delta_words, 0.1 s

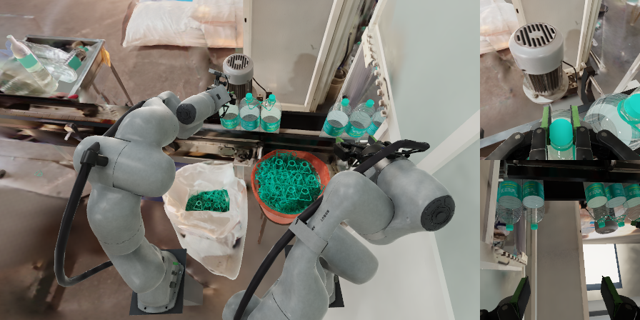R 316 646 441, -7 56 83, -100 -3 -6, 87. L -60 856 830, 36 52 77, 91 -2 -41, 27. Camera 1182, -1 86 50, 100 1 0

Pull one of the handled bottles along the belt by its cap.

L left 3 up 16 near 5 tipaway 0 close 27
